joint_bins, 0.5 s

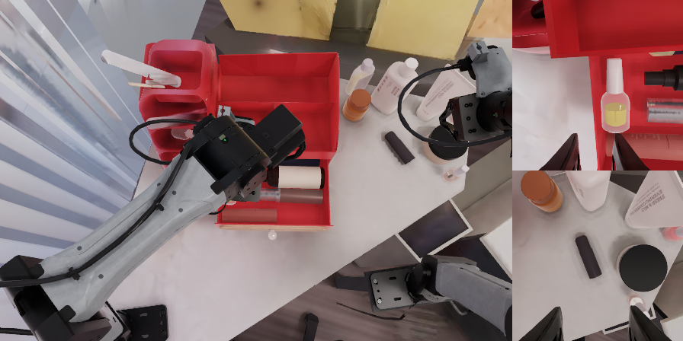R joints -13 75 80 -75 -6 -16, 271 -352 223, 36 2 -93, 8 -100 0, 43. L joints -55 105 102 -87 -15 -42, 227 57 181, 22 15 -96, -21 -96 -19, 24. Camera 57 23 798, 28 -4 -96, -14 -99 0

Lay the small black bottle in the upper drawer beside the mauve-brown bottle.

132 134 93 157 130 108 111 158 104 120 117 136 168 60
